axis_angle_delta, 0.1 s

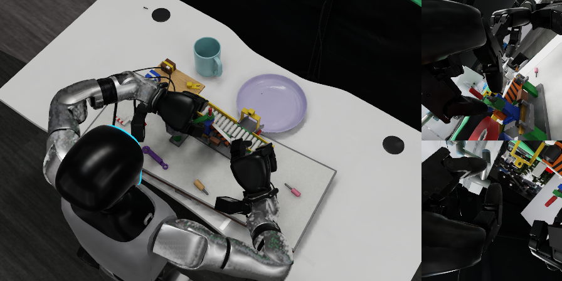R 335 -99 188, 86 28 -42, 1 82 58, 21, tips -9 69 131, -7 100 128, -48 45 62. L 338 56 173, 66 -28 -70, 40 92 1, 21, tips 6 -74 130, 7 -99 129, -40 -46 63. Camera -286 -384 1383, 42 27 -86, 55 -84 0

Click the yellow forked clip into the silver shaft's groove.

right position: -2.8 -0.7 -0.4; rotation: -0.57 -0.79 0.22 2.4; gripper: 2.6; thumb: 0.0 0.0 0.0; index: 0.0 0.0 0.0
left position: -0.8 0.3 2.0; rotation: -0.35 0.55 0.76 0.6; gripper: 2.7; thumb: 0.0 0.0 0.0; index: 0.0 0.1 0.0
